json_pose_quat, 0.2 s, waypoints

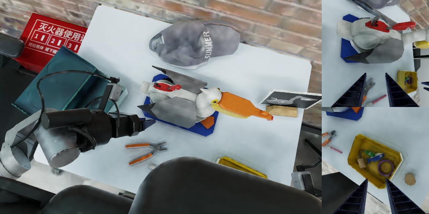R 162 -249 85, 18 52 -83, 33 -83 -45, 39. L 274 119 110, 50 -57 -65, -2 -76 65, 42. Camera 128 35 872, 25 8 -97, 29 -96 0
{"right": {"position": [0.162, -0.249, 0.085], "rotation": [0.257, -0.947, -0.139, -0.134], "gripper": 0.039}, "left": {"position": [0.274, 0.119, 0.110], "rotation": [0.336, 0.906, 0.078, 0.247], "gripper": 0.042}}

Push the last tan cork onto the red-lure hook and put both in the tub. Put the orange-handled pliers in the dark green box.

{"right": {"position": [0.170, -0.279, 0.087], "rotation": [0.222, -0.960, -0.133, -0.104], "gripper": 0.040}, "left": {"position": [0.265, 0.122, 0.097], "rotation": [0.307, 0.924, 0.052, 0.221], "gripper": 0.047}}
